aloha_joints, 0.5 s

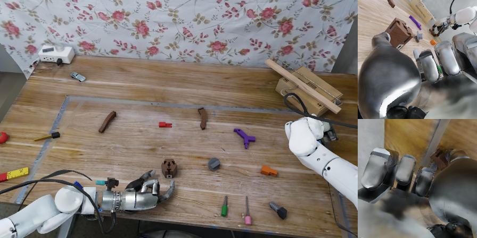R joints -8 -53 -75 -76 -52 -37 50, 582 -506 15, -18 -32 -93, -87 50 0, 25, tips 32 -142 244, 31 -177 244, 29 -143 144, 51 -138 138, 63 -148 117. L joints 45 58 57 -94 158 29 30, 429 45 46, 90 -43 -9, -43 -90 0, 62, tips -51 135 232, -49 208 231, -14 157 133, 6 159 130, 23 168 117. Camera 36 -36 891, 60 4 -80, 6 -100 0
[0.790, 1.017, 0.997, -1.645, 2.761, 0.499, 0.522, 0.65, -0.051, 0.135, 0.232, -0.049, 0.208, 0.231, -0.014, 0.157, 0.133, 0.006, 0.159, 0.130, 0.023, 0.168, 0.117, -0.134, -0.932, -1.315, -1.334, -0.911, -0.649, 0.877, 0.26, 0.032, -0.142, 0.244, 0.031, -0.177, 0.244, 0.029, -0.143, 0.144, 0.051, -0.138, 0.138, 0.063, -0.148, 0.117]

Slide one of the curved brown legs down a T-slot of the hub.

[0.790, 1.017, 0.997, -1.645, 2.761, 0.499, 0.522, 0.68, -0.051, 0.135, 0.232, -0.049, 0.207, 0.231, -0.014, 0.157, 0.133, 0.006, 0.159, 0.130, 0.023, 0.168, 0.117, -0.117, -0.977, -1.305, -1.405, -0.914, -0.642, 0.923, 0.00, 0.034, -0.148, 0.240, 0.032, -0.169, 0.241, 0.029, -0.143, 0.144, 0.051, -0.138, 0.138, 0.063, -0.148, 0.117]
